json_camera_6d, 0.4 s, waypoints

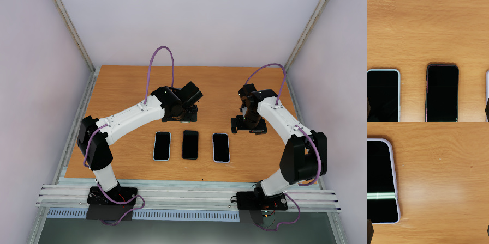R 267 46 918, 4 51 86, 100 1 -5, 92. L -11 -29 879, 8 8 99, 100 -1 -8, 91. Camera 928, 0 -53 -85
{"right": {"position": [0.267, 0.046, 0.918], "rotation": [0.036, -0.862, 0.505, 0.999, 0.011, -0.052], "gripper": 0.092}, "left": {"position": [-0.011, -0.029, 0.879], "rotation": [-0.001, -0.997, 0.080, 0.997, -0.008, -0.082], "gripper": 0.091}}

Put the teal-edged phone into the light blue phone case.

{"right": {"position": [0.267, 0.046, 0.918], "rotation": [0.036, -0.862, 0.505, 0.999, 0.011, -0.053], "gripper": 0.092}, "left": {"position": [0.024, -0.024, 0.847], "rotation": [0.028, -0.938, 0.345, 0.994, -0.012, -0.112], "gripper": 0.092}}
